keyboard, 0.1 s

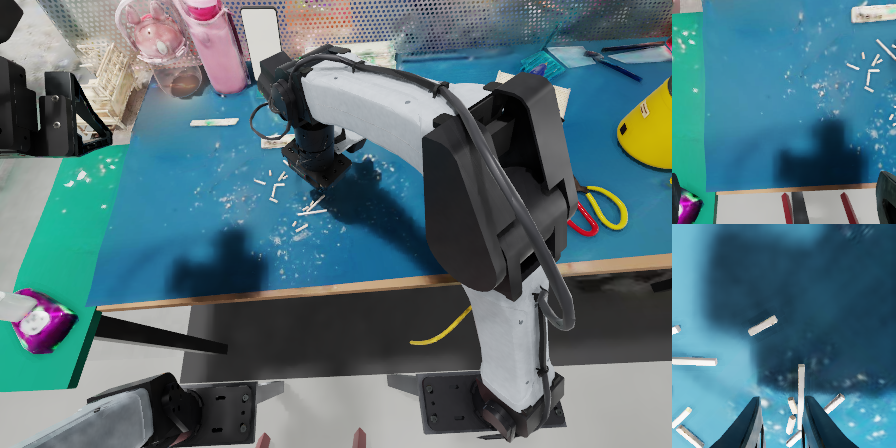R -31 497 319, -1 100 9, 74 7 -67, 21. L -282 241 208, -3 89 46, 100 1 4, 98. Camera 543, 0 91 42, 100 0 0

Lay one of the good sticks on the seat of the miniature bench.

R> f5 s1 k1 x1
